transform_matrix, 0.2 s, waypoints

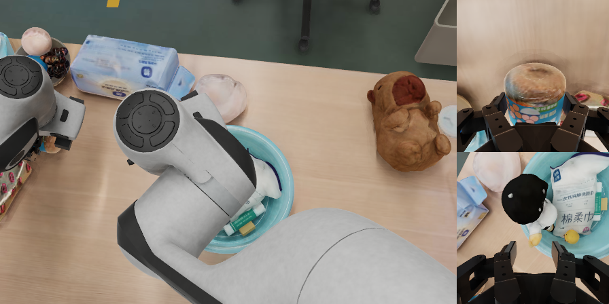R 346 158 190, 14 5 -99, -75 -65 -13, 46. L 387 454 44, 2 25 -97, -100 4 0, 69. Camera 142 27 1020, 27 5 -96, 18 -98 0
right matrix: 0.653 -0.745 0.135 0.346 -0.756 -0.653 0.050 0.158 0.051 -0.135 -0.990 0.190; gripper: 0.046
left matrix: -0.041 -0.999 0.015 0.387 -0.966 0.044 0.254 0.454 -0.254 -0.004 -0.967 0.044; gripper: 0.069

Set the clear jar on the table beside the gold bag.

right matrix: 0.659 -0.741 0.134 0.349 -0.751 -0.657 0.058 0.158 0.045 -0.139 -0.989 0.164
left matrix: -0.041 -0.999 0.015 0.387 -0.966 0.044 0.253 0.451 -0.254 -0.004 -0.967 0.054; gripper: 0.085
